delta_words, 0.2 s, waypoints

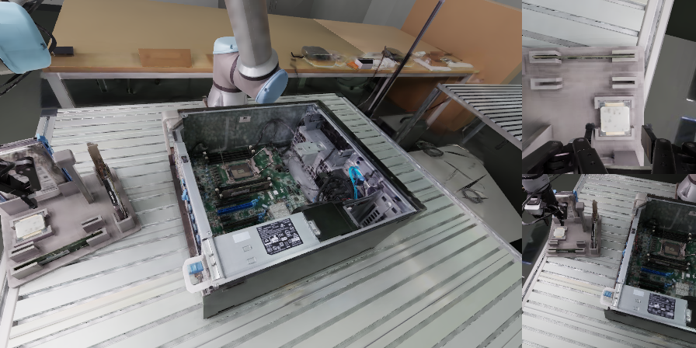R -383 419 229, 0 100 0, -80 0 -60, 54. Camera 500, 13 73 67, 98 -18 0

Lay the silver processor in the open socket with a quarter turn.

R down 6 open 1
